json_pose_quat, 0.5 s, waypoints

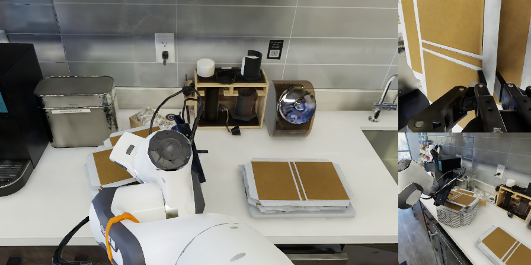R 488 -75 166, 59 26 -77, -70 -31 -64, 15. Camera -106 -212 777, 79 1 -62, 3 -100 2
{"arm": {"position": [0.488, -0.075, 0.166], "rotation": [0.284, -0.788, 0.514, -0.187], "gripper": 0.015}}

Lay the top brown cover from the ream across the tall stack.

{"arm": {"position": [0.488, -0.074, 0.168], "rotation": [0.288, -0.785, 0.515, -0.186], "gripper": 0.000}}
